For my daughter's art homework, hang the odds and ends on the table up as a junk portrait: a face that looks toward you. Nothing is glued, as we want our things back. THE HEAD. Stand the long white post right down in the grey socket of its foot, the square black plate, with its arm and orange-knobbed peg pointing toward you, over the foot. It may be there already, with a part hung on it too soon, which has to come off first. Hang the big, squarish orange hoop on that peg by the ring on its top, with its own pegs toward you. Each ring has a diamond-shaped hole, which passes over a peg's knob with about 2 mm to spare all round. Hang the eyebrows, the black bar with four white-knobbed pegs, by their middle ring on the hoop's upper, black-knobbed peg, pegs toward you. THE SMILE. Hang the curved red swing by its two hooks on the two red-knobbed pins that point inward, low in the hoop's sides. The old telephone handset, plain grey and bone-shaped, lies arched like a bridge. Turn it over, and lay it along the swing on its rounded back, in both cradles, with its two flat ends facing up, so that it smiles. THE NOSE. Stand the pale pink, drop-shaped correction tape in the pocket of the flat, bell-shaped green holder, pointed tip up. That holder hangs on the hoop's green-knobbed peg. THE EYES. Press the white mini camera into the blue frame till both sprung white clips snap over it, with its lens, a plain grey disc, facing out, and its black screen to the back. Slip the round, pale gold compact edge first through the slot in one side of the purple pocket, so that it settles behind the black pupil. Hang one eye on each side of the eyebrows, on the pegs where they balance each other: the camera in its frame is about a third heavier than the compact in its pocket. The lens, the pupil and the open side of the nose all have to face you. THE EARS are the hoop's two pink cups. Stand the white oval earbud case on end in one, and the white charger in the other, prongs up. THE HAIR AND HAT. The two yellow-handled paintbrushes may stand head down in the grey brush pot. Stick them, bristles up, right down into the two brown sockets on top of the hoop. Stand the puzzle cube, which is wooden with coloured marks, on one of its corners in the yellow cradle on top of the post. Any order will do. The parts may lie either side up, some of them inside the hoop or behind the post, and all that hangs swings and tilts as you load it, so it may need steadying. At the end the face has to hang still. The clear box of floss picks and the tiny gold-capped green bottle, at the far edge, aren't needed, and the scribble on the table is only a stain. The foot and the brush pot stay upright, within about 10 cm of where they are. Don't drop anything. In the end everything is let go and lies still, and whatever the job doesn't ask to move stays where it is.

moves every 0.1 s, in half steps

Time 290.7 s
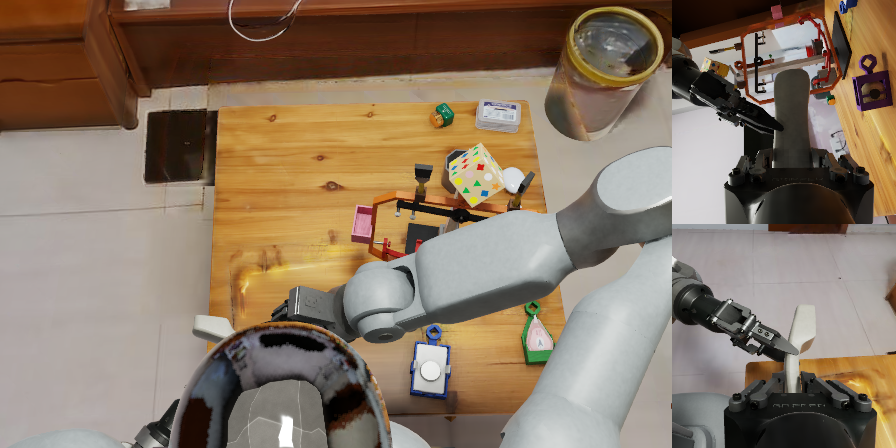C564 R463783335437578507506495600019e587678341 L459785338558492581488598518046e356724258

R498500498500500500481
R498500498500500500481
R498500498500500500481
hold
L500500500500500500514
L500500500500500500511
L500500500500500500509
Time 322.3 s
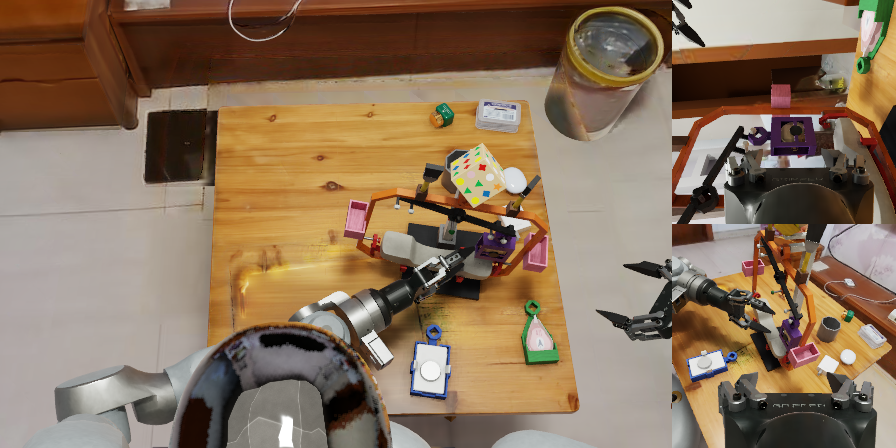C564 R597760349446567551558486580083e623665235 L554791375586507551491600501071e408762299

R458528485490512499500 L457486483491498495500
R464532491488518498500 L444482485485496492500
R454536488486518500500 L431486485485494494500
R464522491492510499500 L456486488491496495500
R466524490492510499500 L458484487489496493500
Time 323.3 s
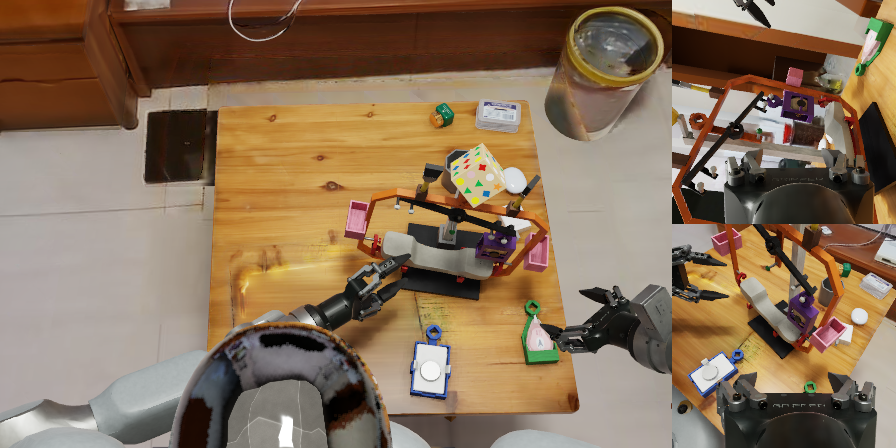C564 R583775346465579550580497560084e623663237 L526786368582510556502598479071e385755285

R448536489486518500500 L429488485485496492500
R461522491492510499500 L456488488489496493500
R462524491492510499500 L456488488489496495500
R463532493490516499500 L444484485487496494500
R450536488488516500500 L429486485487494494500
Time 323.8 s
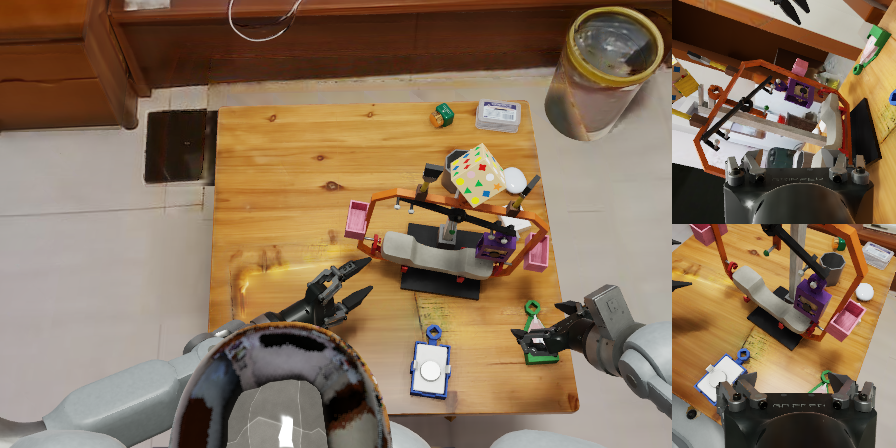C564 R575783345474584547588500547084e626668243 L510784365581513558508594467071e374747277

R464524491490510499500 L456486488491498495500
R463522493490510499500 L456486488489498495500
R465530494490518497500 L442484485487496494500e461462467
R449532493490518499500e515540556 L433486483485494494500e457452461
R463522493492510501500 L456488490489496495500
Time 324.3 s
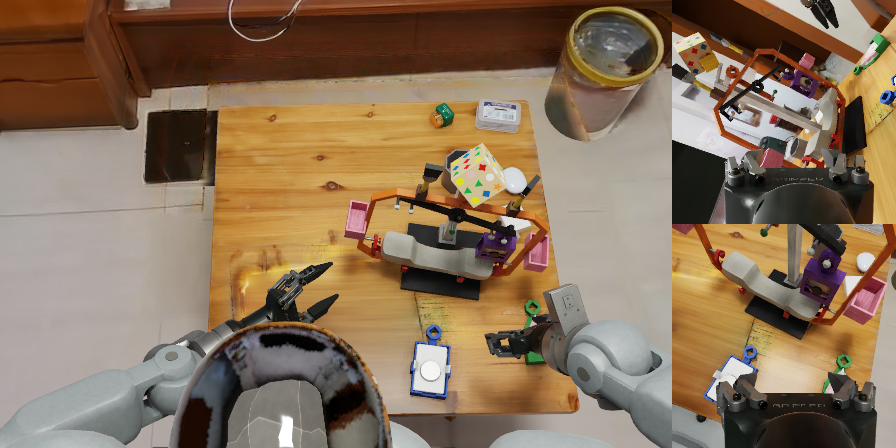C564 R566790343482589542594503534084e630676253 L496782361579516559514589457071e363736270

R464524491492508501500 L456486488491498495500
R467530494490516497500 L442486485487496492500
R452534490488516500500 L431488485485494494500
R463522493492510501500 L456488488491496495500
R469522494492510499500 L458488487491498495500
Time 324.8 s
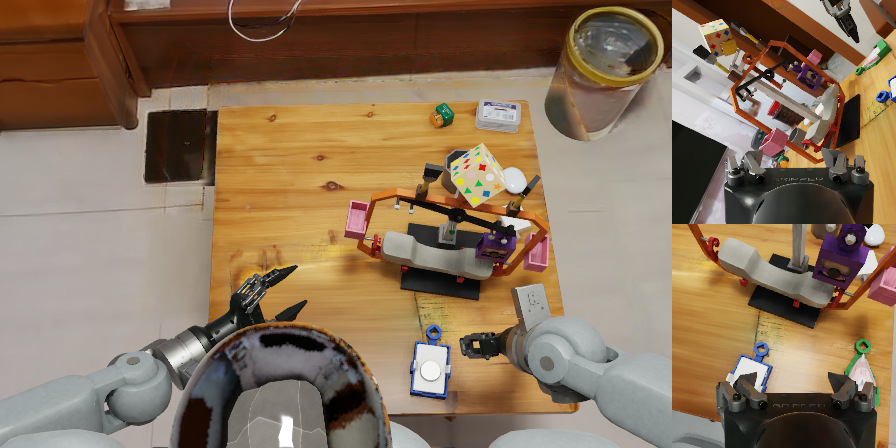C564 R559797342489592537598504521084e631687264 L482779358578518560521583449071e355723267

R469526494490514497500 L444488485487496494500
R459530493490516499500 L431488485487496494500
R475522495494510499500 L458490485489498495500
R475522495492508499500 L454492488490496497500e483446492
R477526495490514497500 L444486485487496494500e481426496
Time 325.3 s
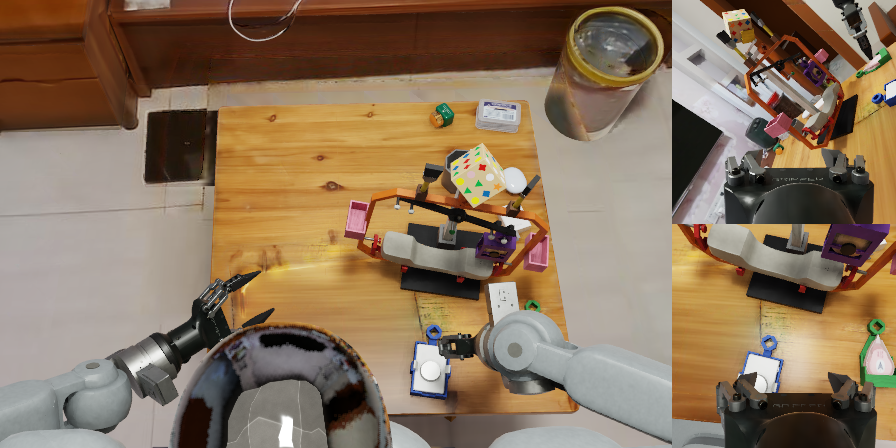C564 R553803340494595530599503510084e630698274 L470777355577520561526576441071e349708266

R467528496492514499500 L431488485485496494500
R478518499496510501500 L456492490491498495500
R481518494494508499500 L456492488492496497500
R481522494492512497500 L440490486485494494500
R471526496492512499500 L433492481483496494500
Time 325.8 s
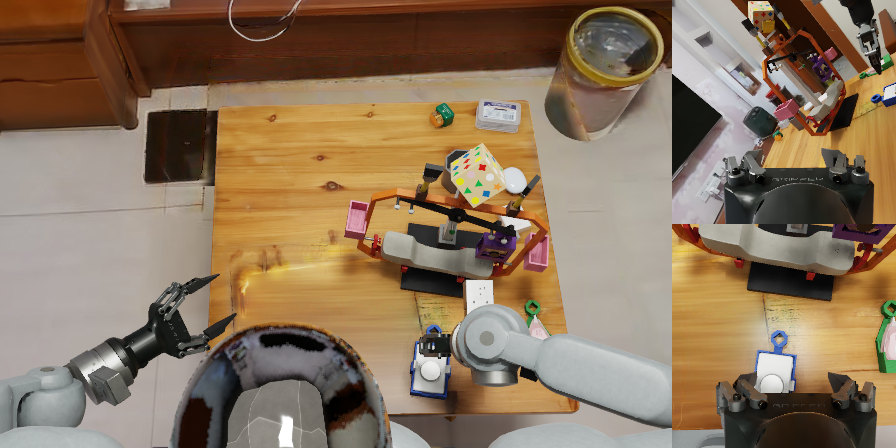C564 R546809339499597524600502497084e626709284 L453773351575523562534566433071e347685270

R482518498494508499500 L456498486490498497500
R486516498494508499500 L454500486490498497500
R486516498496510499500 L439492482485496494500
R482516498496508499500 L429496483485494496500
R487514496496506499500 L452498488490496497500
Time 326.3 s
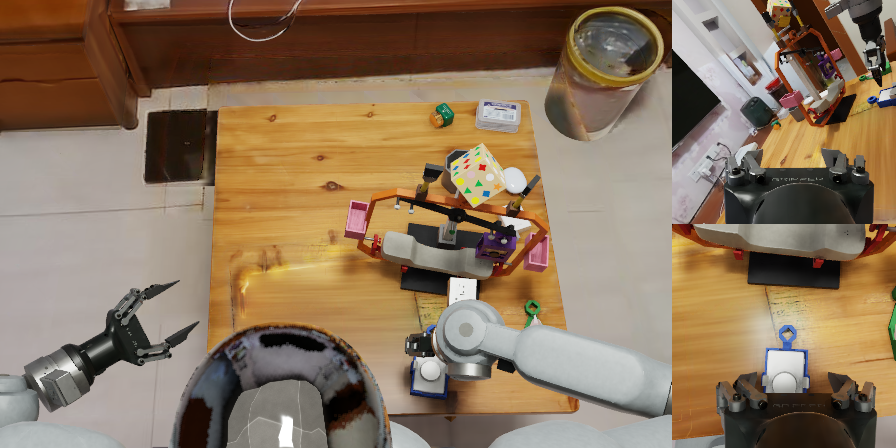C564 R542813339501598519599501490084e622715290 L439771348574527562539557428071e349668276

R492510497496504501500 L460500489490498497500
R496508497 L462496489492498497500
R496506501498504500500 L462500491492496499500
R496504499 L471500492494498497500
R498504498 L477498493496498497500
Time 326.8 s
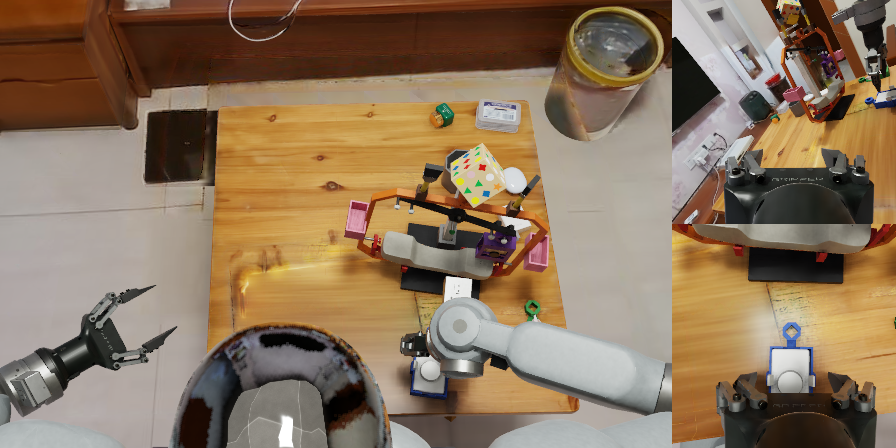C564 R540815338501598517599501487084e621717292 L431770346574528561542551425071e351661278

R500504498500502498500 L479502495496498499500
R500502500 L483500496
R498502498 L485500496496500501500
L488500498
R500504498498502500500e498492514 L489502495496500499500
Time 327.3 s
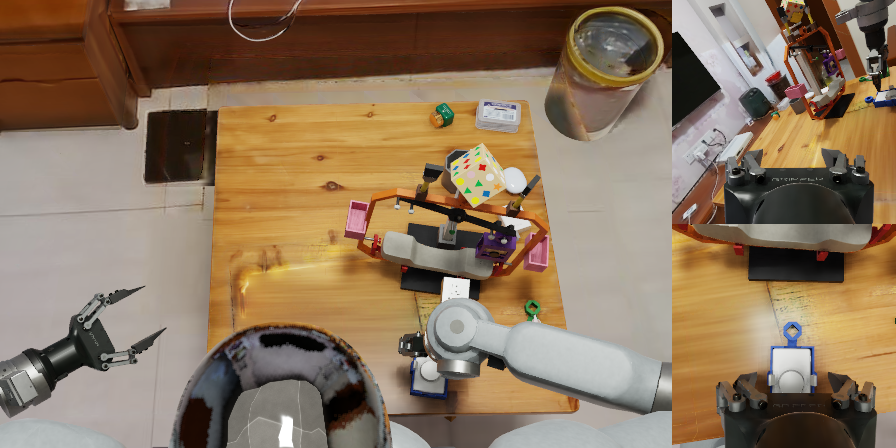C564 R540815338502599517599500486084e620718293 L427769345574529561543549424071e352658279

Re498490516 L489502495
R501500504 L489502495
L494500499
Le501498504
Le504496512
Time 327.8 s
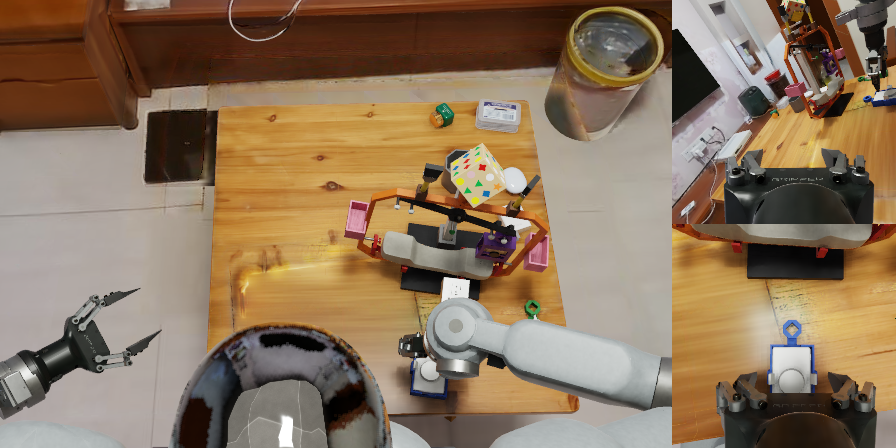C564 R540816338502599516599500486084e620717294 L426770344574530561543548424071e351658277

Le504496514
Le504496514
Le504496514
R501516506
R504534512
R507542509
R506540503
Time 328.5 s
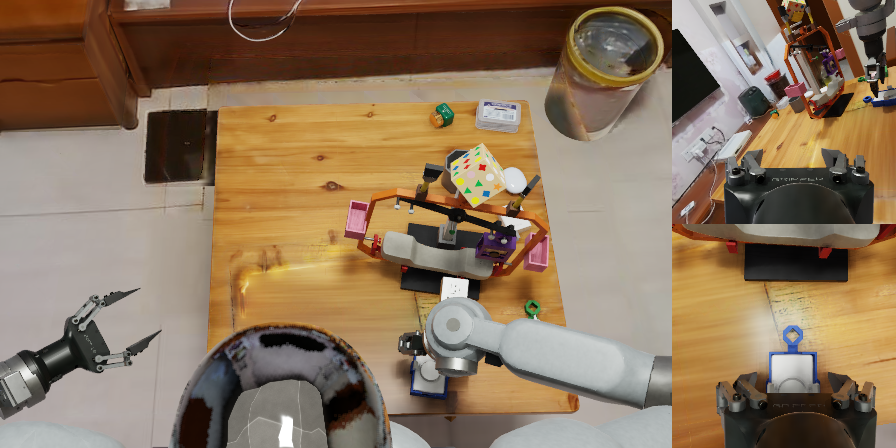C564 R540821341502599517599501486084e619719295 L426770344574530561543548424071e351658277

R504532501
R502518500
R502516500
R500518500
R502518498
